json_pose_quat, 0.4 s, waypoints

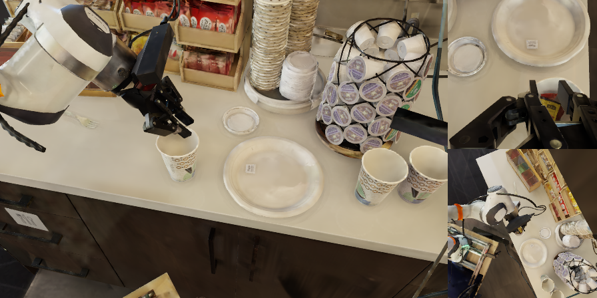R 442 284 147, 51 -34 -79, -59 -81 -4, 29. Camera 252 -195 691, 32 55 -77, 86 -51 -1
{"arm": {"position": [0.442, 0.284, 0.147], "rotation": [0.083, 0.898, -0.301, 0.310], "gripper": 0.029}}

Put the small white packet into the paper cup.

{"arm": {"position": [0.481, 0.251, 0.162], "rotation": [0.001, 0.801, -0.564, 0.199], "gripper": 0.030}}
